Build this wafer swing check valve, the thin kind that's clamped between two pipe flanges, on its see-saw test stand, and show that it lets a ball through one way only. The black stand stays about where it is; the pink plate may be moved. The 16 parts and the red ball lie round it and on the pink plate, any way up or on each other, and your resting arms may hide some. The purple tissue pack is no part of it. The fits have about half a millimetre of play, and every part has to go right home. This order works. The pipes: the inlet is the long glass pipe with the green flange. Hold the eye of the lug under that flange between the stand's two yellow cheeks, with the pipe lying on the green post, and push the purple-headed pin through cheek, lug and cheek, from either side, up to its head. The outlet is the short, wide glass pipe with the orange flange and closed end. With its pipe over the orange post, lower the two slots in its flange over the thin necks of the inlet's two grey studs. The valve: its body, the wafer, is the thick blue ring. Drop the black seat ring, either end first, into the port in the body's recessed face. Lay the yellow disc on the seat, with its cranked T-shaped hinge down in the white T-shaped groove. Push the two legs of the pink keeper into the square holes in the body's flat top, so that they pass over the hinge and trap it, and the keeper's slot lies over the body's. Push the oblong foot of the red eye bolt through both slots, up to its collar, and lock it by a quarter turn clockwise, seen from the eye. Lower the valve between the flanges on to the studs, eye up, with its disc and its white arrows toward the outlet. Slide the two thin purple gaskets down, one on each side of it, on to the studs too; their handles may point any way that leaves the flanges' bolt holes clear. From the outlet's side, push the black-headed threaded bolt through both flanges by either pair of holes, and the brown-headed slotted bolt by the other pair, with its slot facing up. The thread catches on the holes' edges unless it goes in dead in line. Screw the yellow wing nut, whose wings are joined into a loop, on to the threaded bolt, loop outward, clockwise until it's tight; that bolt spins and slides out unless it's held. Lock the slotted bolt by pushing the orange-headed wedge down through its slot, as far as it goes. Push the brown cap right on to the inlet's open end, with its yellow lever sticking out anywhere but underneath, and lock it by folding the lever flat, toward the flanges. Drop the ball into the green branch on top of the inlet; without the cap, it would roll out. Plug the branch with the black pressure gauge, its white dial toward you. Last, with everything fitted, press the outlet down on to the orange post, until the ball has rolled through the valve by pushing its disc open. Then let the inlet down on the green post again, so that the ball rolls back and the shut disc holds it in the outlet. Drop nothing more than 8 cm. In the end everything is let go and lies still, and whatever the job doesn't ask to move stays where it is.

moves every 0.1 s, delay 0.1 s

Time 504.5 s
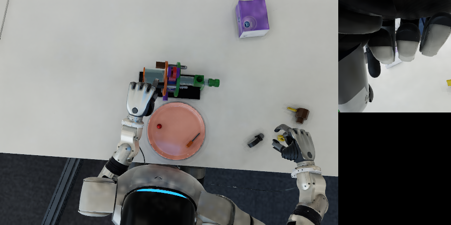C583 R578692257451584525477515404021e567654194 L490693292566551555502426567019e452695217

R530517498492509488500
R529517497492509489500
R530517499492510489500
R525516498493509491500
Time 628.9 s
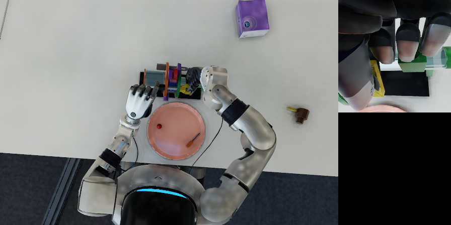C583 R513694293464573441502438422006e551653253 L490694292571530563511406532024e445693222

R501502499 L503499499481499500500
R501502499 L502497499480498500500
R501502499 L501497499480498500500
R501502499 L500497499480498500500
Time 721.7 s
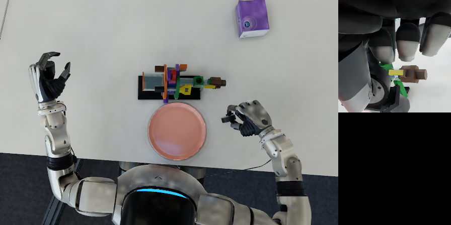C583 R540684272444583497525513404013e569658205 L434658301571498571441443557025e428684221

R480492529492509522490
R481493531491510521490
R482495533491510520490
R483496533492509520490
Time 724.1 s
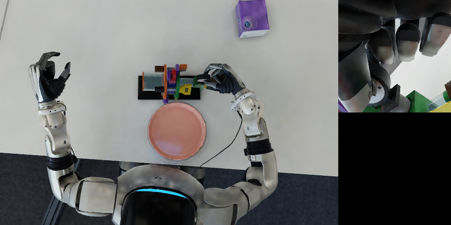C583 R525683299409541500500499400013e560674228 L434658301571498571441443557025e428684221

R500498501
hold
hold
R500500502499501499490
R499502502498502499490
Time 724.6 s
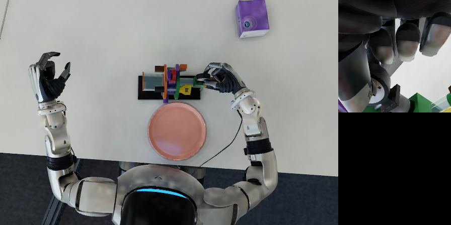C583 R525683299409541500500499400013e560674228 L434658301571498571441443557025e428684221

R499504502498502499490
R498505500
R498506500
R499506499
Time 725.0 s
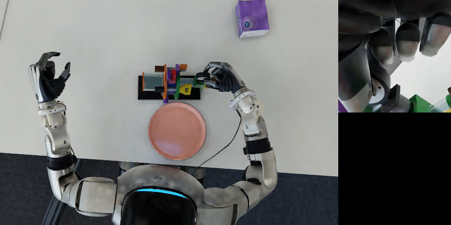C583 R525683300409542501498499400013e560674229 L434658301571498571441443557025e428684221

R499507499
R499507499
R499506499
R500505499
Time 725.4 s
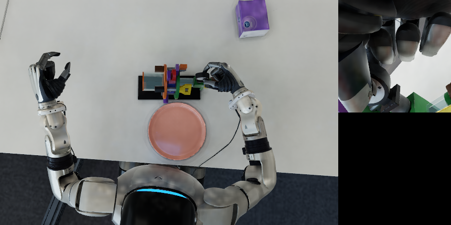C583 R525684300409542501498499400013e560675229 L434658301571498571441443557025e428684221

R500504499
R500504499
R500504499
R500503499
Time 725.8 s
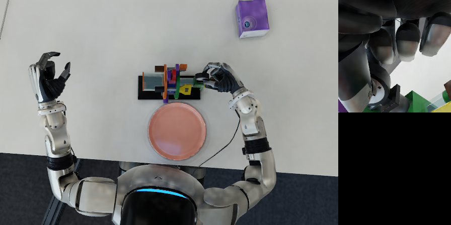C583 R525685300409542501498498400013e559675229 L434658301571498571441443557025e428684221

R500502500
hold
hold
hold
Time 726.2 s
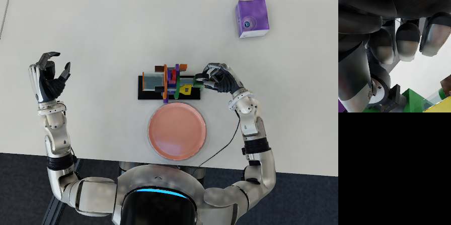C583 R525686300409542501498498400013e559675229 L434658301571498571441443557025e428684221

hold
R500501500
R500504500
R499506500
R499507500
R499506501
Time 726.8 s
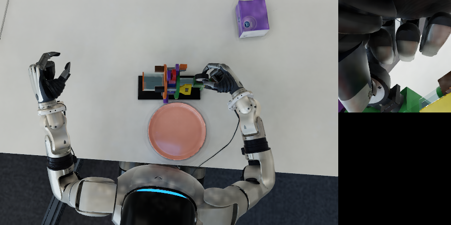C583 R524687300409542501498498400013e559675229 L434658301571498571441443557025e428684221

R499506501500500499490
R500505500
R500503500
R500503500
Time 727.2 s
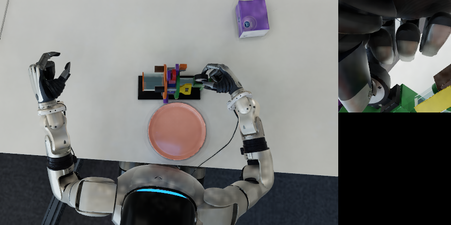C583 R524688300410543501498499400013e559676229 L434658301571498571441443557025e428684221

R500503500
R500503500
R500502500
R500502500
R500502500
R500502500
R500502500
R500502500
R500502500
R500502500
R500502499
R500502499
R500501499
R500500499
hold
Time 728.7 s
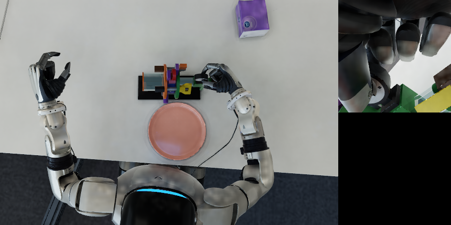C583 R524688300410543501498499400013e558676229 L434658301571498571441443557025e428684221

hold
hold
hold
R500500499499499500514
R500500499499499500513
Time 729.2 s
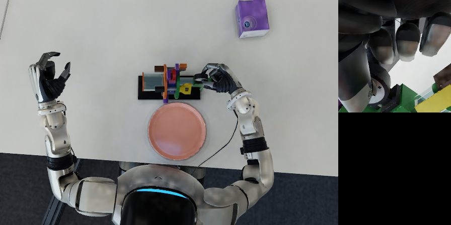C583 R524688300410543501498498400013e558676229 L434658301571498571441443557025e428684221

R500500499499500500510
R500495501
R500495501
R501495501
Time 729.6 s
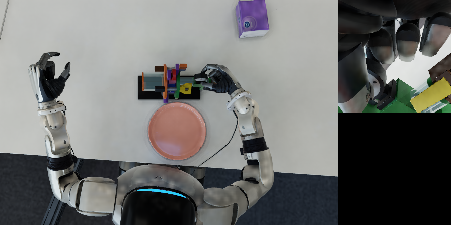C583 R524689300410544500498496400019e558676229 L434658301571498571441443557025e428684221

R501496501
R500497501
hold
hold
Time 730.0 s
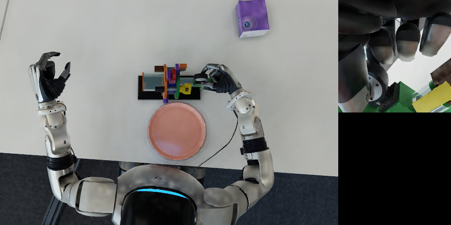C583 R524688300410544501498497400019e559676229 L434658301571498571441443557025e428684221

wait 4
R509496500 L512509497498505505500
R517492499 L524517495497509509500
R517493499 L525517495497510510500
R517490499500501502500 L528517495497511511500
R519488499501502502500 L531520495496512512500
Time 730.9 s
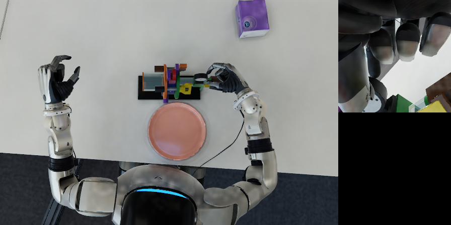C583 R529686300411545501498498400019e560674228 L440663300576506564451441564025e428683219

R517489499 L526518496497510511500
R518483495504506501500 L528518495497510511508
R520477491507511500500 L530521494496511513508
R517478492507511500500 L526519495496510511505
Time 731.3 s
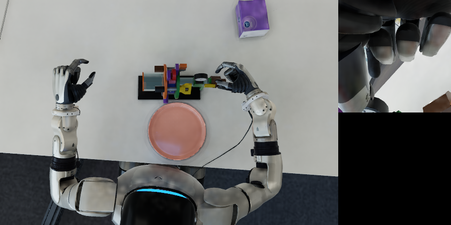C583 R535681299411545507493501400019e562672226 L449669298582518554467438571028e428683218

R515476493509511500500 L528519494497511511505
R519475493510513501500 L530521494496512512505
R517480493508511500500 L525518495497510510500
R517479493509512500500 L526519495497510511506
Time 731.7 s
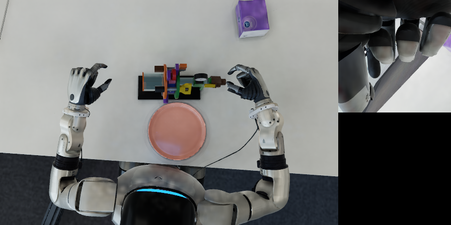C583 R542674296414544524479512403019e565670218 L458675296585531543485438577032e427682219

R520479492510513500500 L530522494496511512506
R518483493508511500500 L525519495497509511500
R519482493509512500500 L526520494496510511500
R521483492509514499500 L529521494496511512500
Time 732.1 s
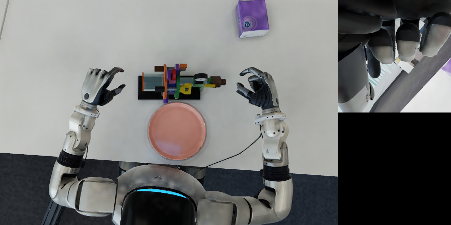C583 R547667293418541540466522409019e566670212 L467681294585543531501440580036e427682221

R518486492507511499500 L526517495497510510500
R519485492508512499500 L526520494496510511500
R522486491509513499500 L529523494496511512500
R519489492508512500500 L524520495496509511500
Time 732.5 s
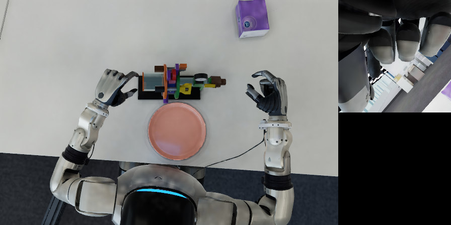C583 R555661290427537557453533418019e565670207 L477688292581556517521444580036e428683225

R521489492509513499500 L513513497497505506500
R523489491510515499500 L504506498
R519494493507512498500 L501502500
R518495493507511498500 L502500500
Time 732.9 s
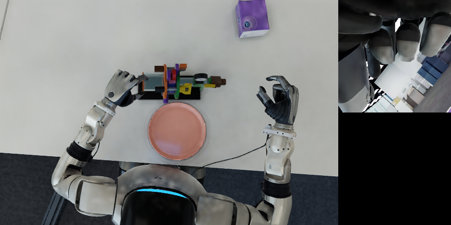C583 R560657287435530570443541429019e564671204 L480691292579561512527448581036e429683227

R518497493506511498500
R518497492506511499500
R512498494504508499500
R511501495503507499500
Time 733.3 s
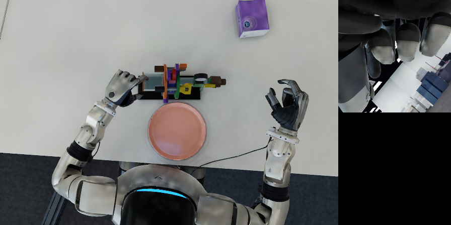C583 R565655285444525579435547440019e562673202 L480691291579561512528448581036e429683227

R510503495503506499500
R511504495503506499500
R512504495503507499500
R512504495502507499500
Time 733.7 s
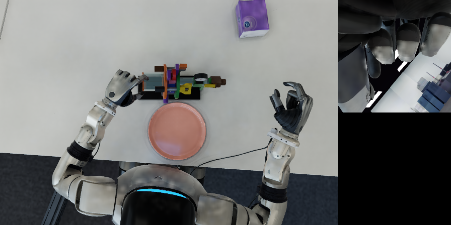C583 R568654284450520584432551447019e561675201 L480691292579561512528448581036e429683227

R511505495502507499500
R509505496501505499500
R506506497500503500500
R504506498
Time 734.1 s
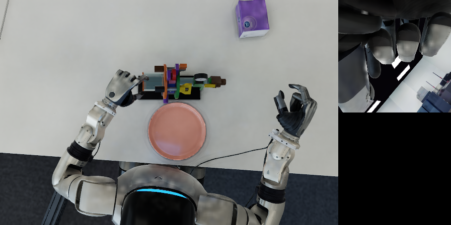C583 R570654282454517587430553453019e560676201 L480691292579561512528448581036e429683227

R504506499
R503506499
R503506499
R502505499
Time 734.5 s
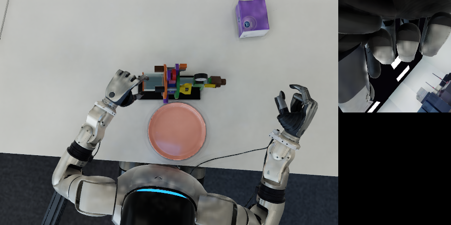C583 R571654282455517587429553453019e560676201 L480691291579561512528448581036e429683227

R502503500
hold
hold
hold
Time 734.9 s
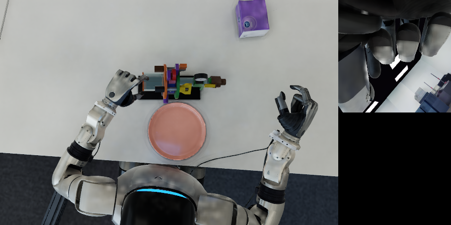C583 R572655282455518588429553453019e560676200 L480691291579561512528448581036e429683227

hold
L499504500
L499508500
L497511500
L496513499
L493511499
L491509499
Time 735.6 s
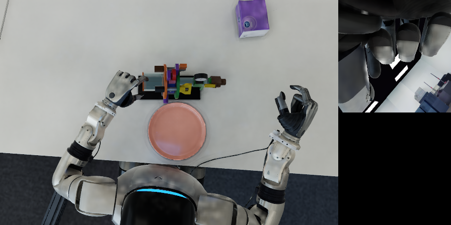C583 R572655282455518588429553453019e560676200 L480694292579560512528447580036e429683227

L488510499
L485512500
L488510500498498501500
L490510499498498501500
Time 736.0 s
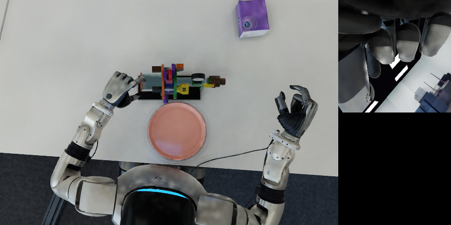C583 R572655282455518588429552453019e560676200 L477695292579560513528445579036e428683226

L491510499
L490510499497499501500
L491512499497499501500
L492513499497499501500
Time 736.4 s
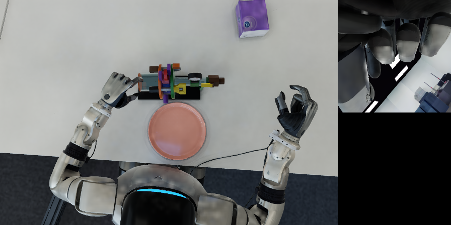C583 R572655282455518588429552453019e560676200 L475697292579560514528445579036e428682225

L494513498497499501500
L496511498497500501500
L497509497497500501500
L498508497497500501500
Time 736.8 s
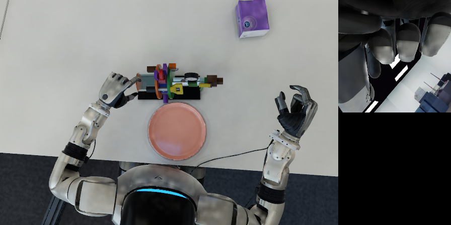C583 R572655282455518588429552453019e560676200 L474698292579559515526444579036e427682225

L499507497497500501500
L499508497497500501500
L499507497497500501500
L499507497497501501500
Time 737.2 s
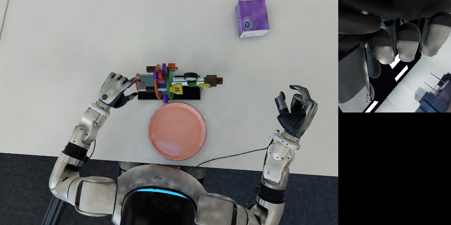C583 R572655282455518588429552453019e560676200 L474698292579559515526444579036e427682225

L499506497497501501500
L499506497497500501500
L499505498497500502500
L499505498497500502500
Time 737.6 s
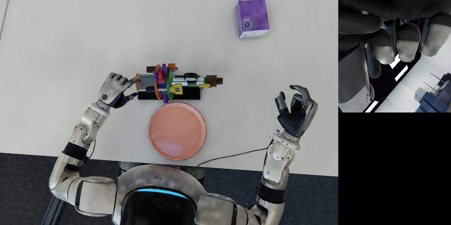C583 R572655282455518588429552453019e560676200 L474698292579559515526444579036e427682225

L499505498
L499505498
L499505498
L498505498
L498505498
L499505498
L499505498
L499505498
L499505498
L499505498
L499502498
L499499498
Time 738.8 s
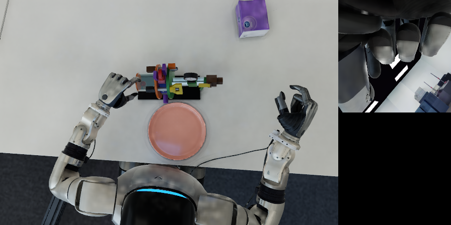C583 R572655282455518588429552453019e560676200 L474698292579559515526445579037e427682225

L502497498
L504497498
L506495499
L508494498
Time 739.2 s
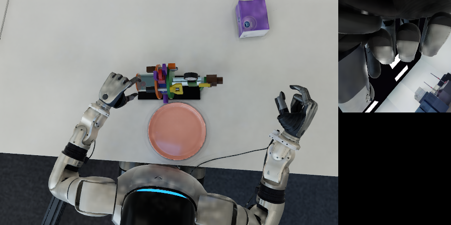C583 R572655282455518588429552453019e560676200 L474698292578561514527447580037e427682225

L510493499
L510492499
L510493500
L509494500
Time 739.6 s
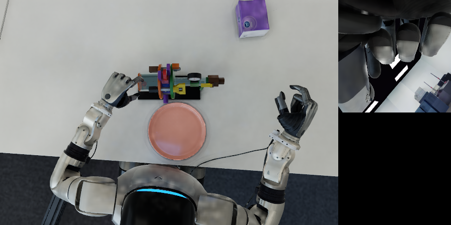C583 R572655282455518588429552453019e560676200 L477696292578561513527448581037e428683226

L509494500
L509495500
L506496500
L503498500
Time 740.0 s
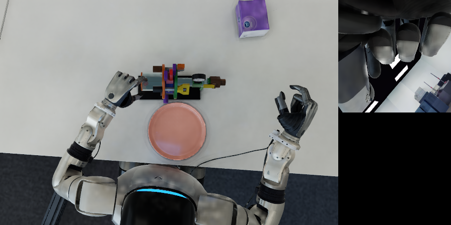C583 R572655282455518588429552453019e560676200 L479694292579560513527447580037e429684226

hold
hold
hold
hold
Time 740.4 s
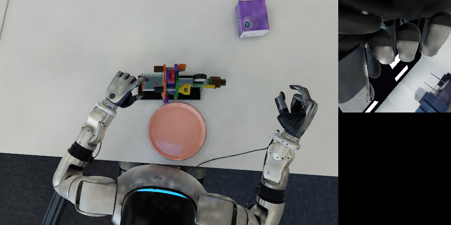C583 R572655282455518588429552453019e560676200 L480694291578561513527447580037e429684227

hold
hold
hold
hold
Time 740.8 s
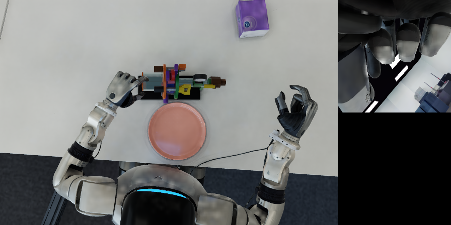C583 R572655282455518588429552453019e560676200 L480694291578561513527447580037e429684227

L500491500
L501481500
L490472503502496495500
L479466507506491489500
L467462510509487485500
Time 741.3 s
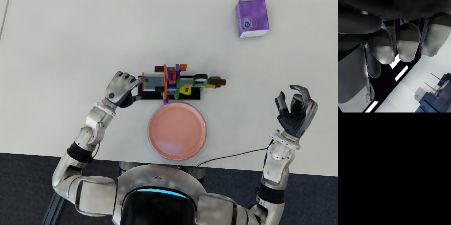C583 R572655282455518588429552453019e560676200 L479691291578561512526450583037e429683226

L462461511510484483500
L459460511511484482500
L458459512511483482500
L458460511511483482500
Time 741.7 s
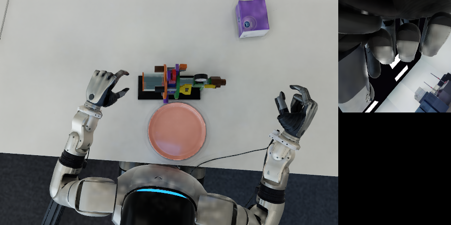C583 R572655282455518588429552453019e560676200 L467683293584546529503444583037e428683221

L456462511511483482500
L455463510510483482500
L455463510510483482500
L454463509510482482500
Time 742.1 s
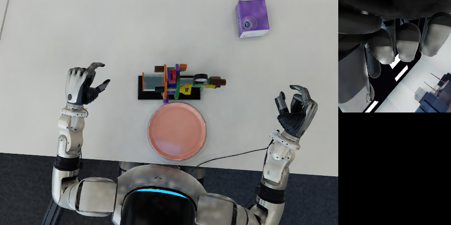C583 R572655282455518588429552453019e560676200 L454673297584527547477440577037e429684218

L454464509510482483500
L454464508509482483500
L454464507509481483500
L467474504507487488500
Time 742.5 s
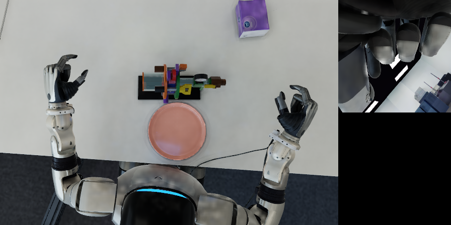C583 R572655282455518588429552453019e560676200 L440664300577508564451443566037e430685220

L482484501506492494500
L492490499505497498500
L495490499504497499500
L495490499504498500500
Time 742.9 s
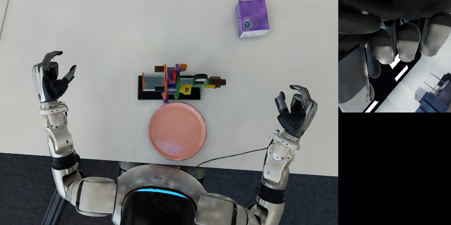C583 R572655282455518588429552453019e560676200 L435661301572501569442445561037e431686221

L496490499504498500500
L497492499504498500500
L499495500
L500497500
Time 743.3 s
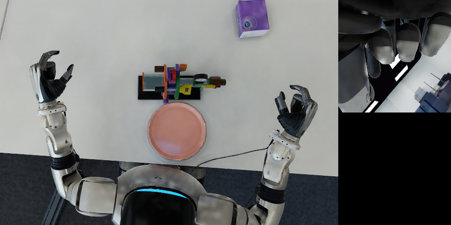C583 R572655282455518588429552453019e560676200 L434659301571499571441444558037e431686222

hold
hold
hold
hold
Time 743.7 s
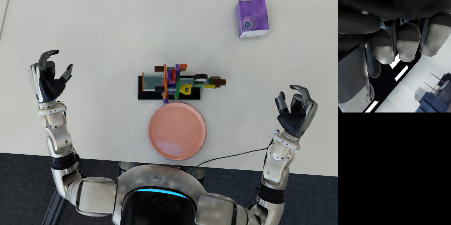C583 R572655282455518588429552453019e560676200 L434659301571498571441443558037e431686222

hold
hold
hold
hold
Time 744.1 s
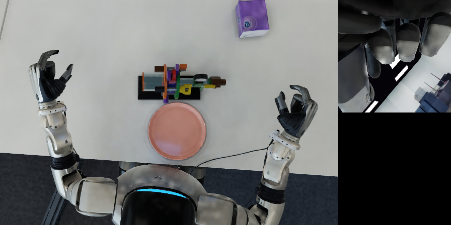C583 R572655282455518588429552453019e560676200 L434658301571498571441443558037e431686222

hold
hold
hold
hold
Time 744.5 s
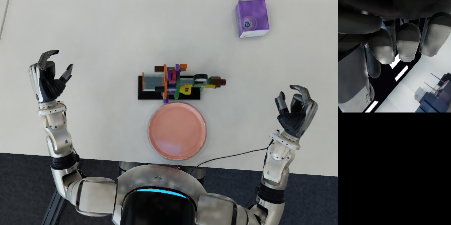C583 R572655282455518588429552453019e560676200 L434658301571498571441443558037e431686222

hold
